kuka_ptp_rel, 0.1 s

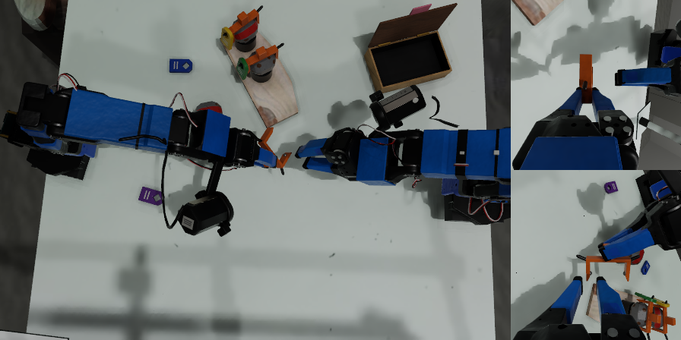R joints 6 -17 49 13 -25, 12 -61 118, 2 71 -71, 49 61 62, 17. L joints -7 10 5 30 2, -1 -8 110, 0 -71 -71, -2 -71 71, 11. Camera -118 1 722, 16 2 -99, 12 -99 0

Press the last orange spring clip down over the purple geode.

R: PTP_REL {A1 -0.02, A2 -0.02, A3 0.02, A4 0.06, A5 0.00}
R: GRIP(19.4)
L: GRIP(0.0)
